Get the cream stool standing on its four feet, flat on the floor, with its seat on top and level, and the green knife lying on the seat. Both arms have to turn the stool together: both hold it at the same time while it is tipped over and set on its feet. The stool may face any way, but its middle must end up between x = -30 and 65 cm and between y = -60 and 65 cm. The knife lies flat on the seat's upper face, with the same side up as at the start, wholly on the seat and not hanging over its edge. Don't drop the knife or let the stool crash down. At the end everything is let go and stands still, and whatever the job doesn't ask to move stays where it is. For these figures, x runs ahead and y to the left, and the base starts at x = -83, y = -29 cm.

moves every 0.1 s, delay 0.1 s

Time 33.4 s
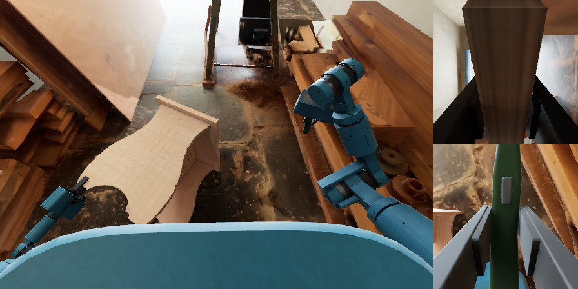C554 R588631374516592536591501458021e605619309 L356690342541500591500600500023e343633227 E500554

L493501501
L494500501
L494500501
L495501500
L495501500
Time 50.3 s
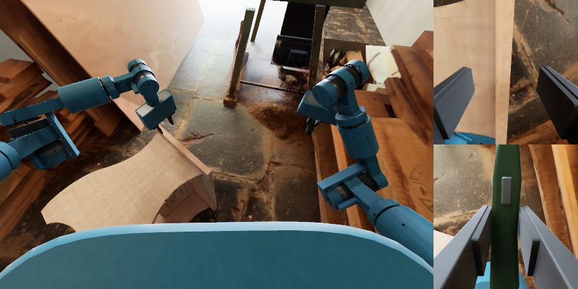C554 R591634375516592536591501458021e606623311 L443655386502599513564489576054e386583326 E500554

R549502477500506500490
R557502473500506500490
R561503471500507500490
R559503471500507500490
R559503471500507500490
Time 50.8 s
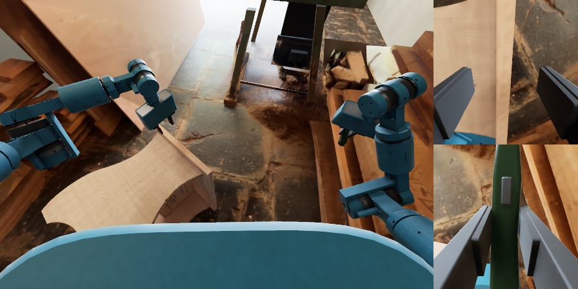C554 R620634362520592534586501448021e623628302 L443655386502599513564489576054e386583326 E500554

R559503471500507500490
R561502470500507500490
R561502470500507500490
R561503470500507500490
R560503471499507500490
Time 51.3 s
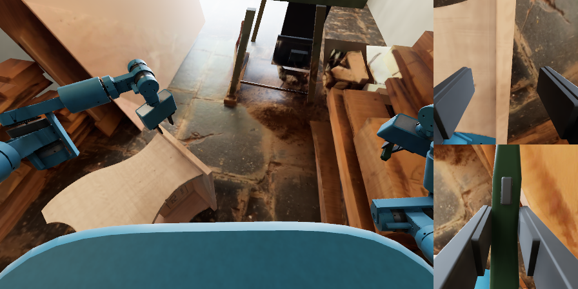C554 R652636348524592531578501438021e643630288 L443655386502599513564489576054e386583326 E500554

R561502470499507499490
R559502470500507499490
R549513475500506500490
R538523480500504500490
R519531488
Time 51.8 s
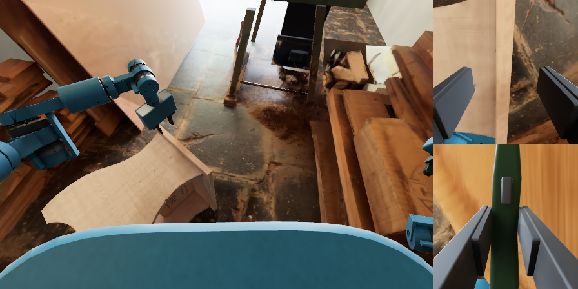C554 R682639335528592529571501430021e658630271 L443655386502599513564489576054e386583326 E500554

R506534495
R500528498
R499518498
R499509499e494505499
R500503500e496503502
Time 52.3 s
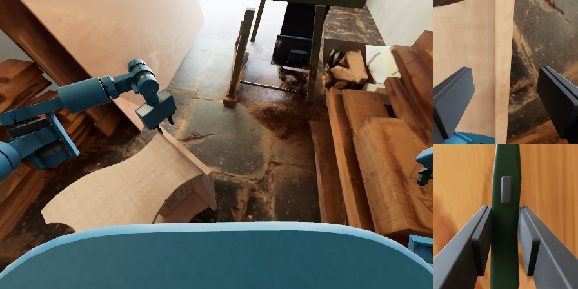C554 R685652333528592528570500429021e657635260 L443655386502599513564489576054e386583326 E500554

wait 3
R499501500
R500502500
R500503500
R500503500
R500503500
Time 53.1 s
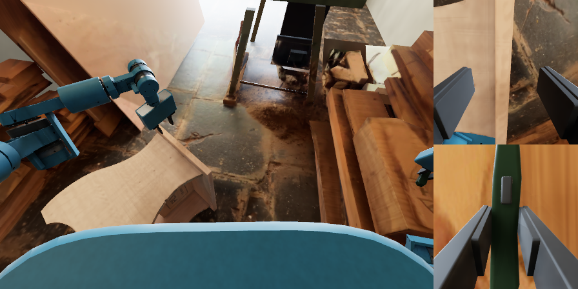C554 R685653333528592528570500429021e655636260 L443655386502599513564489576054e386583326 E500554

R500503499
R500503499
R500502500
R500502500
R500503500
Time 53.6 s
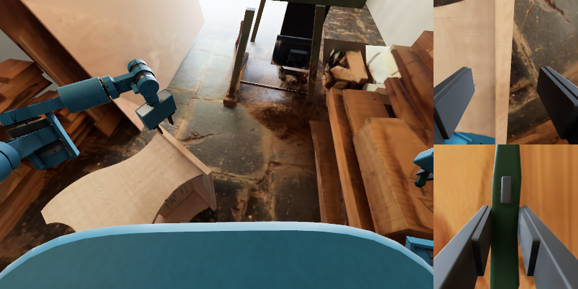C554 R685654333528592528570500429021e655637259 L443655386502599513564489576054e386583326 E500554

R499503500
R499503500
R500503500
R500503500
R500503500
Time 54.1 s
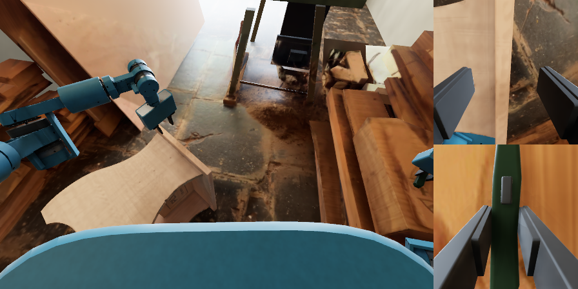C554 R685655333528592528570500429021e655637258 L443655386502599513564489576054e386583326 E500554

R500503500
R500503500
R500503500
R500503500
R500503500
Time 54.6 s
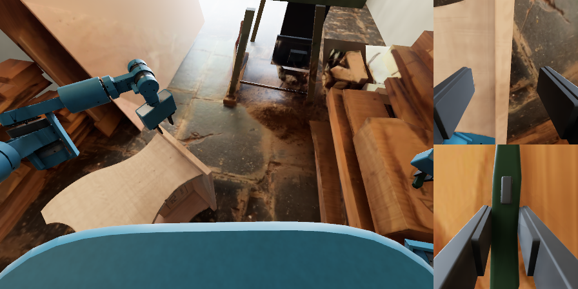C554 R685657333528592528570500429021e654637258 L443655386502599513564489576054e386583326 E500554

R500502500
R500502500
R500503500
R500503500
R500500500
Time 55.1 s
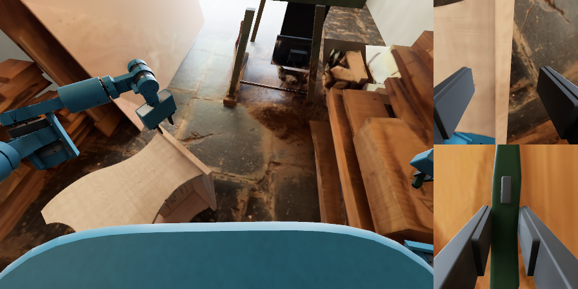C554 R686657333528592528570500429021e654638257 L443655386502599513564489576054e386583326 E500554

R500500500
R500500500
R500499500
hold
R500500500500500500534
R499500500500500500534
R500500500500500500526
R500500500500500500511
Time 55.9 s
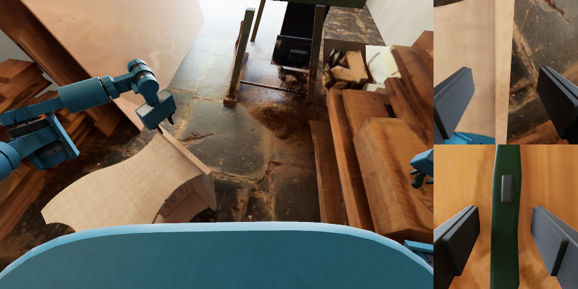C554 R685658333528592528570500429048e654638257 L443655386502599513564489576054e386583326 E500554

hold
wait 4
R500494500
R500489500
R500477501
R500468501
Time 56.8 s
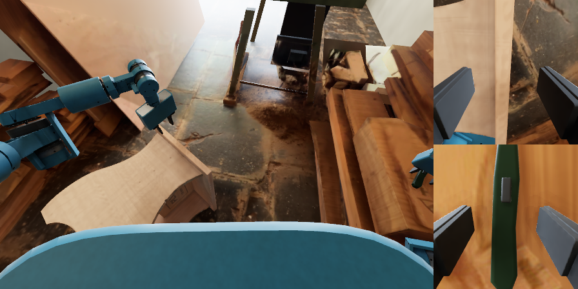C554 R685654333528592527571500429054e655636260 L443655386502599513564489576054e386583326 E500554

R498458508
R495452514
R487455529501498500500
R480462541501497500500
R476465545501497500500
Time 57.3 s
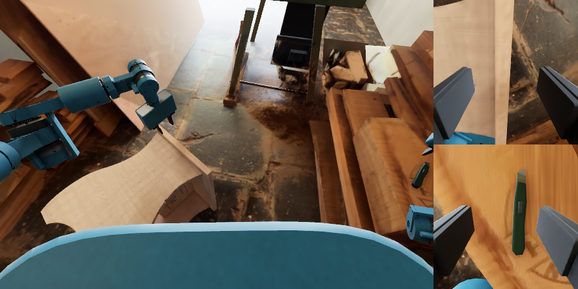C554 R681633341527592528572500430054e658625279 L443655386502599513564489576054e386583326 E500554

R475465548501497500500
R477470543501497500500
R480474538
R486482527500498500500
R491488517
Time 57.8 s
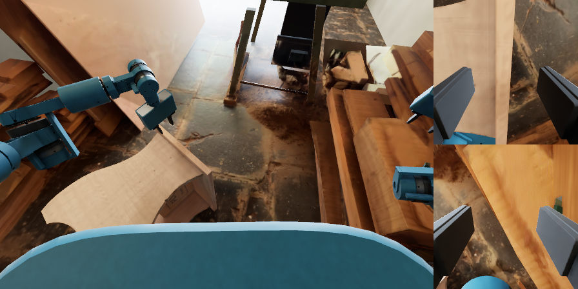C554 R668618362526592530575500434054e651613301 L443655386502599513564489576054e386583326 E500554

R495494508
R498498502
hold
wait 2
R500501502500501499500e500501499
R501503506501502497500e499502499
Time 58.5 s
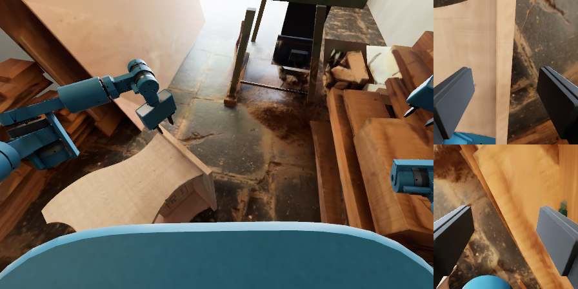C554 R666616365526592529575500434054e649610305 L443655386502599513564489576054e386583326 E500554

R501506512502503495500e497505499
R499509518503505492500e495506499
R498511524504506489500e493508498
R495513529505505486500e491509498
R491514533507503484500e490511497
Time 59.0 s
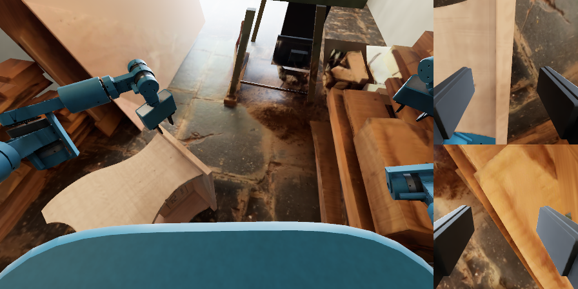C554 R666619375542585533569494428054e647612304 L443655386502599513564489576054e386583326 E500554

R485515538510501482500e488513496
R477516541511498481500e486514496
R467518541512494481500e485515495
R452520544514489481500e484517494
R437524541514484483500e483517493
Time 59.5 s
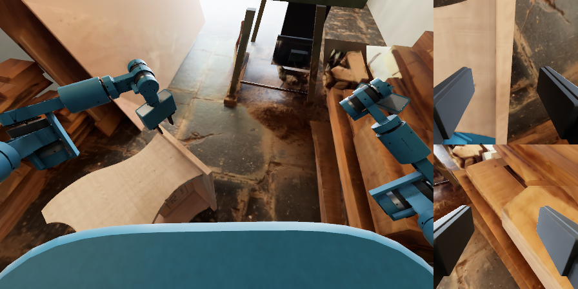C554 R653626397564556553569489428054e640619302 L443655386502599513564489576054e386583326 E500554

R419531538513479484500e481518492
R403539530512474487500e480519491
R388547518510470490500e480520489
R377557501507467492500e480520487
R368565484504464494500e480519486
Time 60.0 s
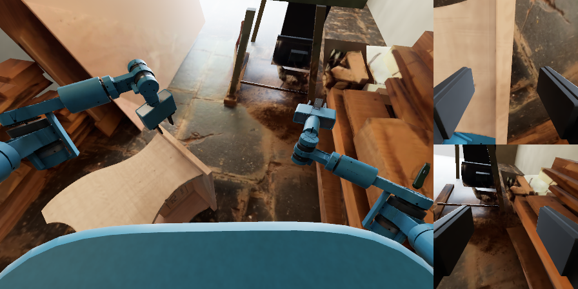C554 R601645412539525589592485464054e630629297 L443655386502599513564489576054e386583326 E500554

R368573464500463496500e480518486
R373576446497464497500e481517485
R383577430494465498500e481517485
R395576418492467499500e483515484
R412571411491470499500e484514485
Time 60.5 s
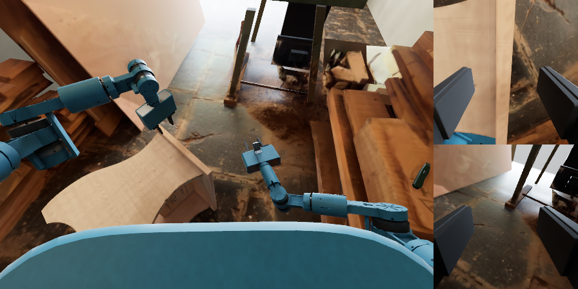C554 R534683383475527593593481530054e620638289 L443655386502599513564489576054e386583326 E500554

R428563412490474499500e486512486
R445553419491478499500e488510488
R462540433492483499500e491507491
R475530448494488498500e494505493
R487516471497493499500e496503496
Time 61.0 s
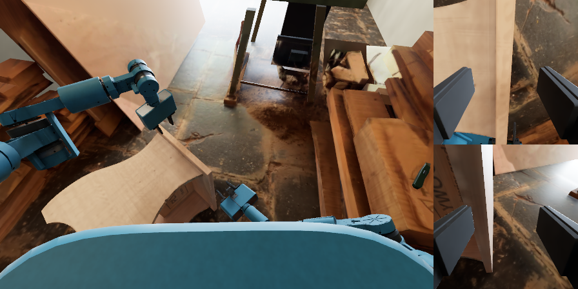C554 R504712340441541570572487568054e615643283 L443655386502599513564489576054e386583326 E500554

R495506489499497500500e499501498
R499502498
hold
hold
hold
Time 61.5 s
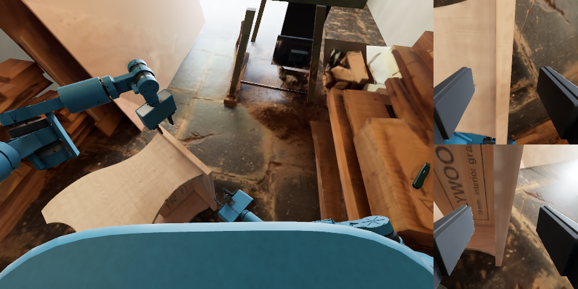C554 R502715335439543566569488572054e613643282 L443655386502599513564489576054e386584325 E500554

R497503504 L500507500
R494505508 L500513500
R488509515 L500523500e507527493
R483513520 L500530501500499500500e511534491
R481512520 L503532500
R480512519 L501533500
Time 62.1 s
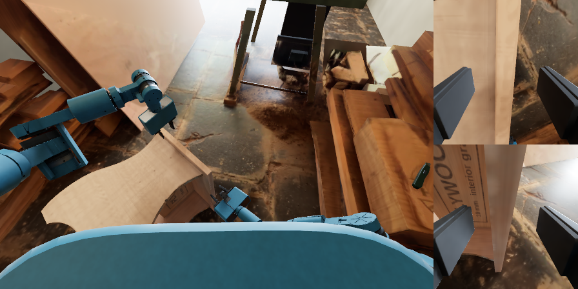C554 R497720341439543566569489571054e605643284 L442665387502599514564488576054e388592323 E500554

R483509516 L500528500e512526491
R486506513 L500523500e513527490
R490506510 L502518499
R491505508 L500513500
R493504507 L500511501e511516493
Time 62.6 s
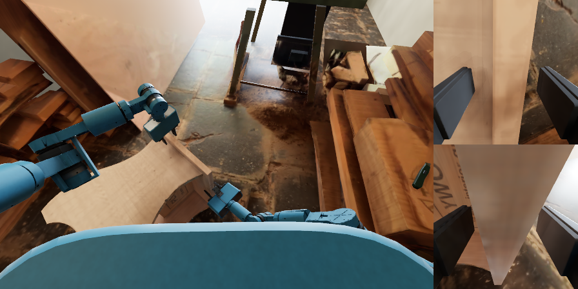C554 R489725348439543566569489571054e592642286 L442677387502599514563488576054e393602320 E500554

R493503506 L500511501e513519491
R496502503 L503508498
L501503499
hold
hold
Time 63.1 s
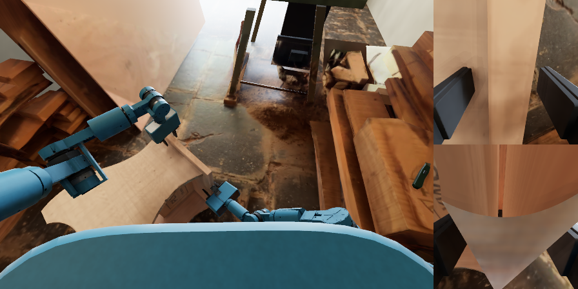C554 R487726350439543566569488571054e587641286 L443680388502599514563488576054e396607318 E500554

R500500500500501500471 L501500500500500500470
R500500500500501500471 L501501500499500500470
R499500500500500500482 L501502500499500500482
R499501499500500500495 L500502501500500500495e508509495
Le507510495
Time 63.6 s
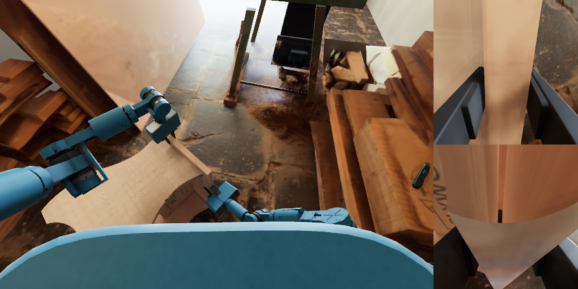C554 R487726350439543566569488571029e587641286 L443680388502599513564489576029e397607318 E500554

L502502499
hold
R500500500500500500506 L500501500500499500507
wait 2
R500500500500500500490 L501500500500499500490
hold
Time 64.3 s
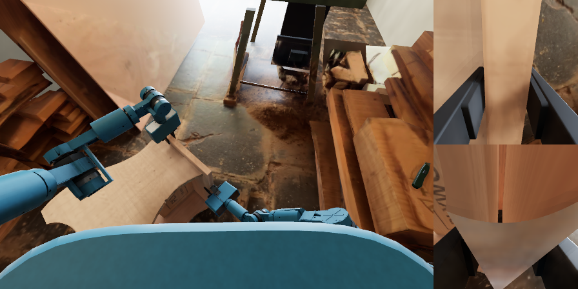C554 R487726350439543566569489571029e587642286 L443680388502599513564488576028e398609317 E500554

hold
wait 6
R499500499 L500501500
R499499499 L500500499
hold
R500499499 L499501499
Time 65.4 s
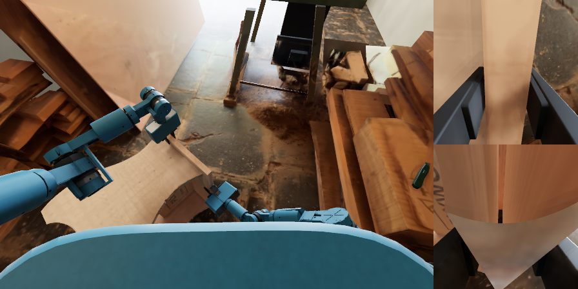C554 R487726350439543566570489571029e587642286 L443680388502599513564489576028e398609316 E500554

R499499499 L499500499
R499498500 L500499499e502506496
R499497499501500498490 L499498499e502507496
R499497499 L499498498500499499490
R499497499 L499498498
